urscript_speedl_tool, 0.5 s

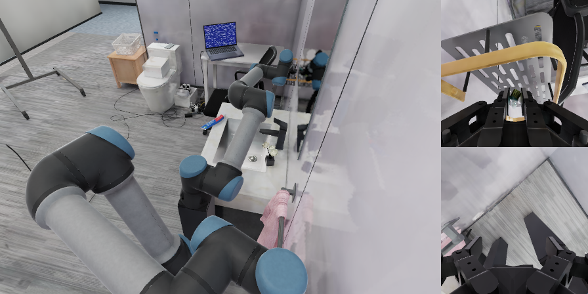R 88 679 135, -1 100 0, -80 -1 -60, 85. L 450 787 1557, 28 68 67, -88 -9 46, 15. Camera 1557, 0 69 72, 100 0 0

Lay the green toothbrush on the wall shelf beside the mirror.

speedl(in_tool([0.000, 0.000, 0.000, 0.00, 0.00, 0.00]), a=5) # right
rq_move(0) # right
speedl(in_tool([0.006, -0.001, 0.006, 0.00, 0.00, 0.00]), a=5) # left
rq_move(255) # left
